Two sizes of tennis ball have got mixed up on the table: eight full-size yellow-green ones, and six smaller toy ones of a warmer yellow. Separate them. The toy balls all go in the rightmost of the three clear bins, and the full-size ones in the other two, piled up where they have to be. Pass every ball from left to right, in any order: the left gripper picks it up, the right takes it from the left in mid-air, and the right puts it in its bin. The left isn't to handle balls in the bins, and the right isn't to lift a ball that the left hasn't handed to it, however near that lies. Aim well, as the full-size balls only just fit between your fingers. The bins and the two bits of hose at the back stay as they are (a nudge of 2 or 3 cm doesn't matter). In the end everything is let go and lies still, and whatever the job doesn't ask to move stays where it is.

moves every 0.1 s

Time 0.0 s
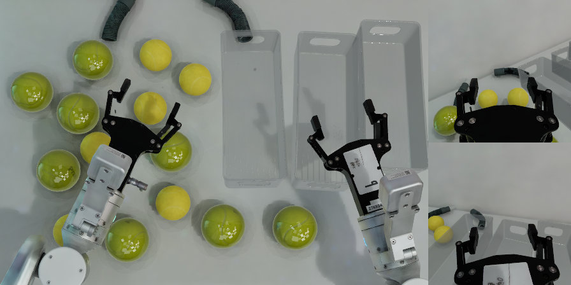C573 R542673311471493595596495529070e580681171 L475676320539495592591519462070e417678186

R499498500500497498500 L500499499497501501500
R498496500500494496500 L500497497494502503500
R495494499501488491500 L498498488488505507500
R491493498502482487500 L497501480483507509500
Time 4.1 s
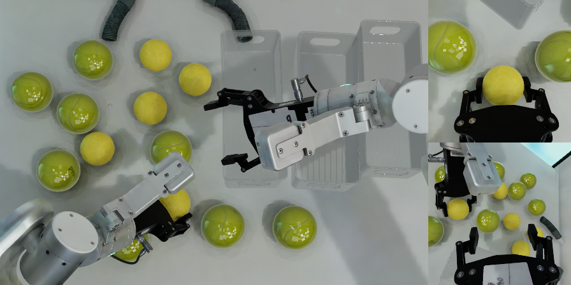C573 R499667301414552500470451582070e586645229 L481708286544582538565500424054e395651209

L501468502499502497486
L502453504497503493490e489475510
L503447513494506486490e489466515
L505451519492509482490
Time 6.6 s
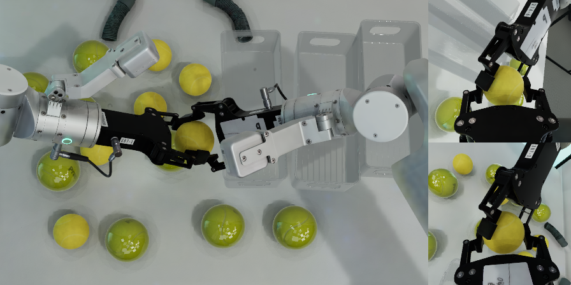C573 R490672301414552500471451582054e584643231 L492674301585552502531451419054e405636229

R499499500500500500485
R498498499500500500485 L501499500500500499517
R498498499 L501499500500500499517
R505498502 L495497499500500500514e496493500
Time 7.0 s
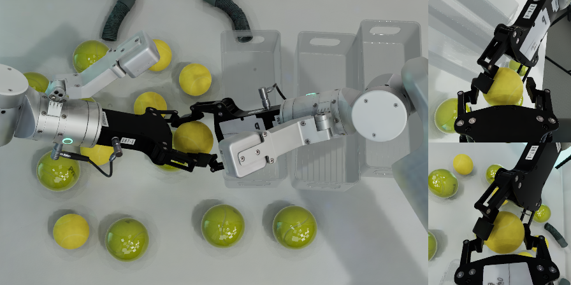C573 R490672300414552500470451582054e586641232 L492673301586551501530451418068e404635228

R512498506500502499490 L488494500e492490498
R525499514500510496490e520488495 L483495495505501507500
R535500520499516494490e528487490 L486496488509502512500
R544504524499520492490 L510508476511502514500
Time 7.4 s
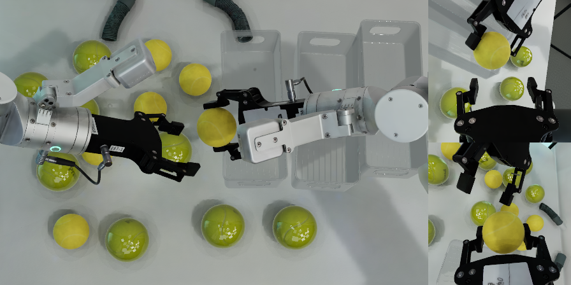C573 R500672307418556513481454587054e592638229 L489672298580560505534462414070e400632226

R547506527499522491490 L531521468512502515500
R550507529498522491490 L544529459510504514500
R551508530498521492490 L545529460509504512500
R552507532499521492490 L547530462509504512500
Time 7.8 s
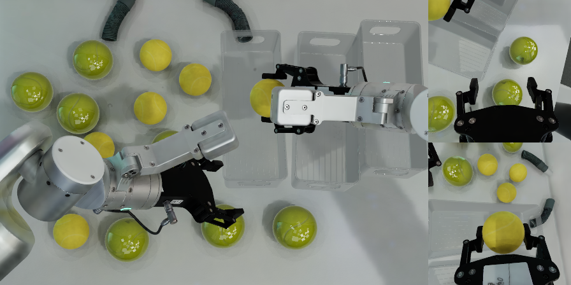C573 R520675319433566534504457590054e599636226 L504683285566574514538484409070e402638225

R552507533499520491490 L548531463509504512500
R552507533498520492490 L544531470508503510500
R554507534498521492490 L540534476506503508500e530514511
R554508533499521492490 L526527487503502505500e521502511
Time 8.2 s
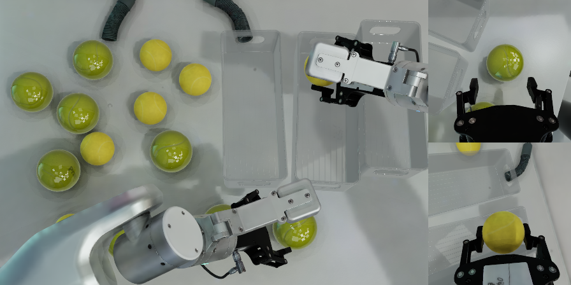C573 R540678332454574549525458587054e599633226 L521695274556580520535498406070e413646229

R552508533499520492490 L514519496502501504500
R550511532498520492490 L504509503
R550513533498521492490 L502504500
R542517528499519493490 L498503501e498488505
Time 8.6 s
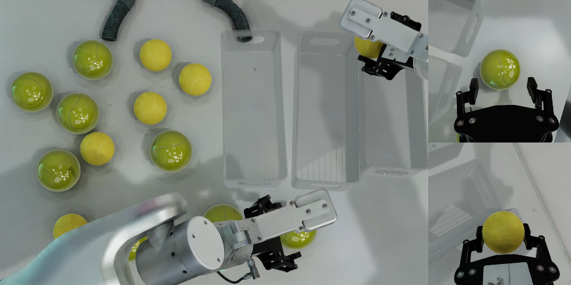C573 R560684345478579558545456578054e595631230 L524698274555581520535500406070e416645231

R535520523499517493490 L498503501e497485506
R521520513499511495490 L495501505
R510516506499507497490 L496501504
R504509502499503499490
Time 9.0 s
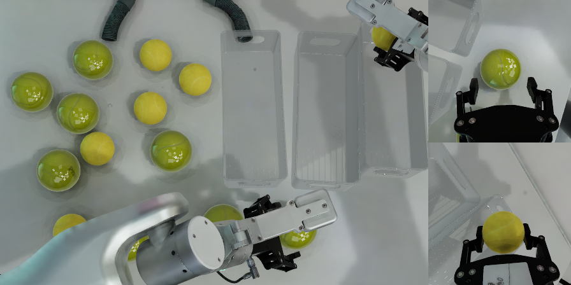C573 R568690350490580559553454571054e589632234 L523698274554581521535501406070e415643232

R502505500 Le498492503
Le499492503
L499500502
hold
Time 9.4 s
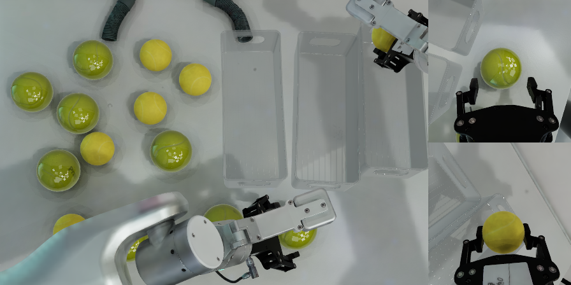C573 R568691350491581559553454571054e588632234 L523698274554581521535501406070e415641232

hold
hold
hold
hold
